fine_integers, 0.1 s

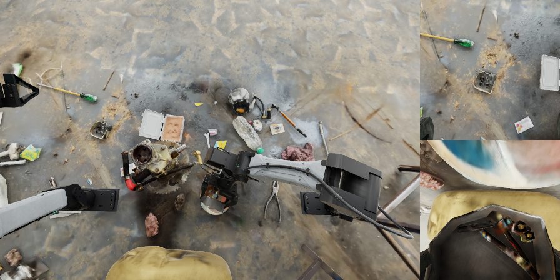R 6 -11 149, -69 41 -59, -42 -90 -14, 85. L 274 485 440, 47 0 -88, 0 -100 0, 98. Camera 60 6 850, 24 0 -97, 2 -100 1
562,-1108,14921,-25110,4694,12079,8519,27448,48499,44005,30461,-79,7673,9820

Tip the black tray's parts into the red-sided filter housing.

-151,-2231,16835,-22659,4957,16437,6924,27444,48497,44010,30459,-80,7673,9820
